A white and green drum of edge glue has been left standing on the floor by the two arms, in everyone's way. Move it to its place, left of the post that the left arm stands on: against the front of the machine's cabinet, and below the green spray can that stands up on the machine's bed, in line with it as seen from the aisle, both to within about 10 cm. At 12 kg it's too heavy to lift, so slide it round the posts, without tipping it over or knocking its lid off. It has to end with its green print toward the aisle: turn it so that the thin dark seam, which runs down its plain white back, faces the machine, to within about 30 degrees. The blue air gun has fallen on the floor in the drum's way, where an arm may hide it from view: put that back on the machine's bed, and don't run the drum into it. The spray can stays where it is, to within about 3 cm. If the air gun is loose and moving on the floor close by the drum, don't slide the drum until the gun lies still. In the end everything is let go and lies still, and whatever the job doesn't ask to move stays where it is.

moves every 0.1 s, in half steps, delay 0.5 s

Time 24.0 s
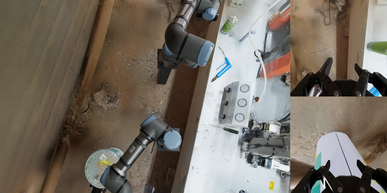C579 R403964158515572567414475545088 L609828450500600500597500475087

R505496507
R505496509502500498500
R503496510
R506496511
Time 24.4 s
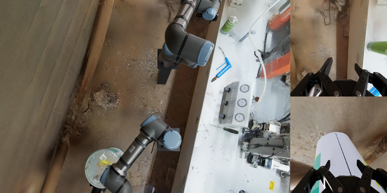C579 R403966159515573567415475546088 L609828450500600500597500475087

R506496513504500498500
R506496511
R506496511
R506496513
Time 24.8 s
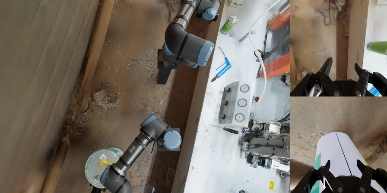C579 R403965159515573567415476546088 L609828450500600500597500475087

R506496513
R506496513
R506498513504500498500
R506498513
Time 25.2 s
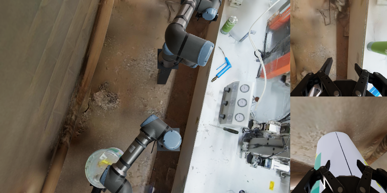C579 R403965159516573567415476546088 L609828450500600500597500475087

R506498513501498496500
R506498513
R508498515
R508498513
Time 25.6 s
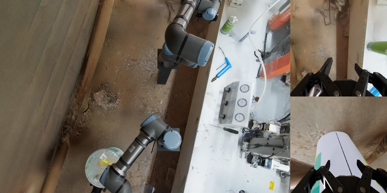C579 R404965160516572567415476546088 L609828450500600500597500475087

R508498513
R508498513
R506498511
R503498510
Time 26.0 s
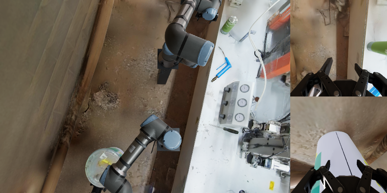C579 R404965160516572567414476546088 L609828450500600500597500475087

R503498510
R503498510
R503498510
R503498510
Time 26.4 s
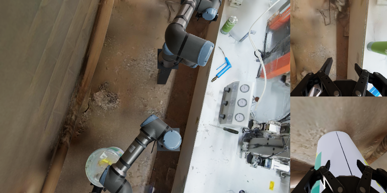C579 R405965161516572567414477546088 L609828450500600500597500475087

R503498508
R503498508
R503498508
R503498508
R503498508
R503498508
R503498508
R503498510
R503498510
R506498511
R508496513502498498500
R508496515
R510496517
R510496517501496496500
R512496519
R512496519
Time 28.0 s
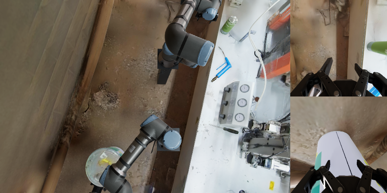C579 R405965161516572567414477545088 L609828450500600500597500475087

R514496518
R514496518502496498500
R514496518
R514496518501496496500
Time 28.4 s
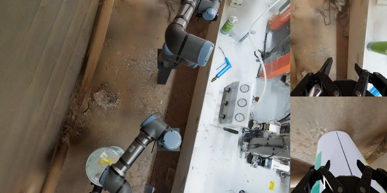C579 R406964162516572567414477545088 L609828450500600500597500475087

R515496520
R515496520
R515496520499498496500
R515496520
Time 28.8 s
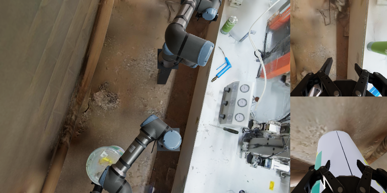C579 R407964163515572567413478544088 L609828450500600500597500475087

R515496520499496496500
R515496520
R515496520
R515496520
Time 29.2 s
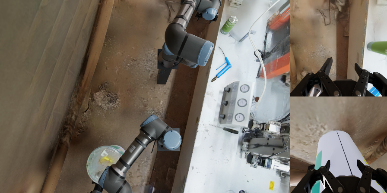C579 R408963165515572567412479543088 L609828450500600500597500475087

R515496520501498496500
R515496520
R517496520501496496500
R517494520
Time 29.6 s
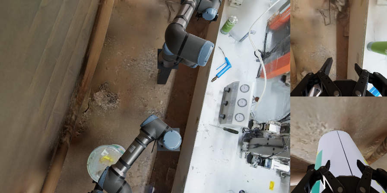C579 R409963166515573567411480542088 L609828450500600500597500475087

R517496520
R515496520
R515496520501496496500
R515496520
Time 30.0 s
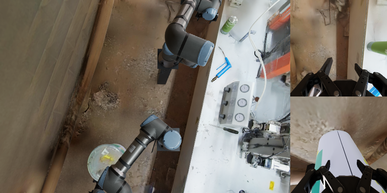C579 R410963167515573567411480541088 L609828450500600500597500475087

R515496520
R515496520
R515494520501496496500
R515494520
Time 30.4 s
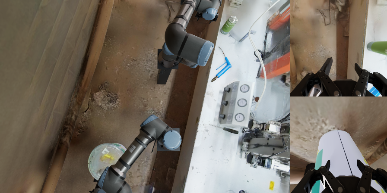C579 R412962169514573567410481540088 L609828450500600500597500475087

R517494520
R515496520
R515496520499498496500
R515496520
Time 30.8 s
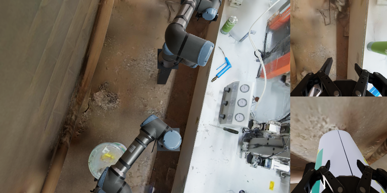C579 R413962170514573567410482539088 L609828450500600500597500475087

R517496520499496496500
R517496520
R517496520
R515496520
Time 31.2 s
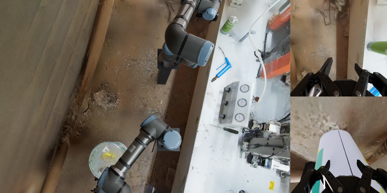C579 R414961172514573567409483538088 L609828450500600500597500475087

R515496520501498496500
R515496520
R515496520501496496500
R517496520
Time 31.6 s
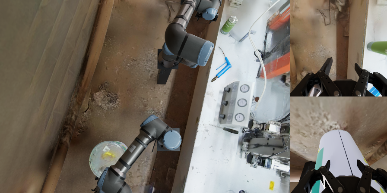C579 R415961173513574566408484537088 L609828450500600500597500475087

R517496520
R517494520
R515494520502498498500
R515494522501498496500
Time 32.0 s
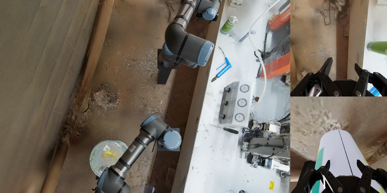C579 R416961174513574566408484536088 L609828450500600500597500475087

R515496522
R515496520501496496500
R515496522
R515496522
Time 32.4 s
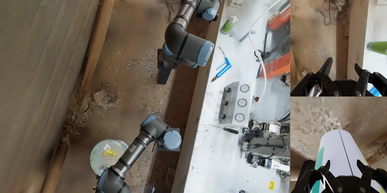C579 R417960176513574566407485535088 L609828450500600500597500475087

R515496522
R515496520501496496500
R515496520
R515496520
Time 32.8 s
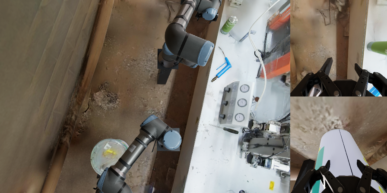C579 R419960177513574566407486534088 L609828450500600500597500475087

R515496520
R515494522
R515494522501498496500
R515494522
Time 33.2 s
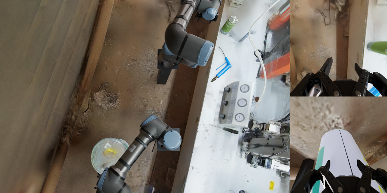C579 R420959179512574566406486533088 L609828450500600500597500475087

R515494522501496496500
R515496522
R515496522
R515496522
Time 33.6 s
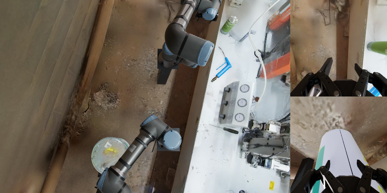C579 R421959180512574566406487532088 L609828450500600500597500475087

R515496520502498498500
R515496520
R515496520501496496500
R515494522
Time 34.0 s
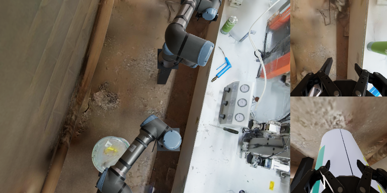C579 R422958181512574566405488530088 L609828450500600500597500475087

R515494522
R515494522
R515494522
R512496519
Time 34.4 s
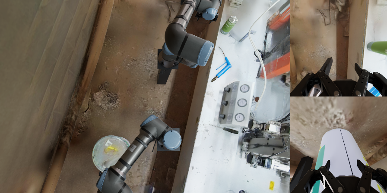C579 R423958183512574566405488530088 L609828450500600500597500475087

R512496519502498498500
R512496517
R512498517
R512496517501498496500
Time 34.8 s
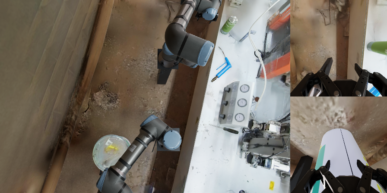C579 R424958184511574566405489528088 L609828450500600500597500475087

R510498517
R510498517
R510498517
R510498517
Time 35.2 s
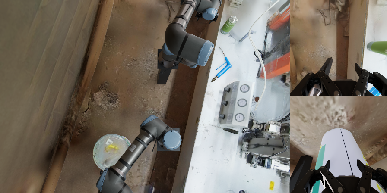C579 R425957185511574566405489528088 L609828450500600500597500475087

R510496517
R510496517502498498500
R510496517
R510496517
